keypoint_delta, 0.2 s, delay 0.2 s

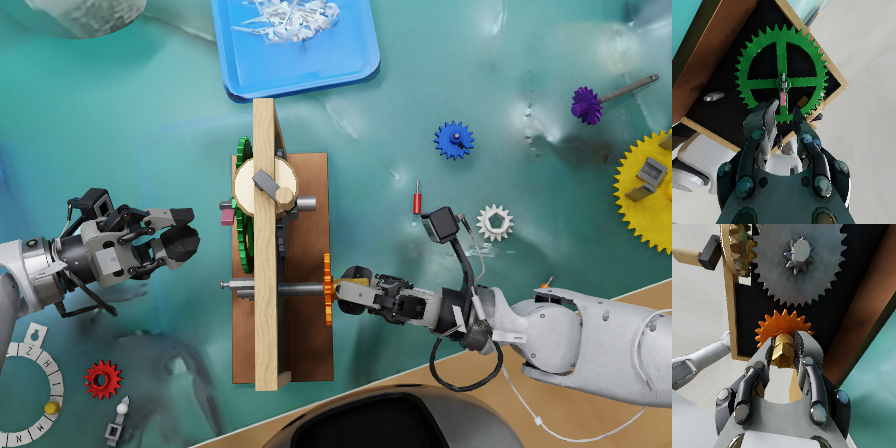R 9 821 72, -97 -5 22, -1 98 21, 27. L -175 796 143, 91 22 34, -9 -72 69, 17. Camera 946, 0 98 18, 100 0 0

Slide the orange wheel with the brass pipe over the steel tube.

R494500502500526504501474493 L500500500501503497500497503
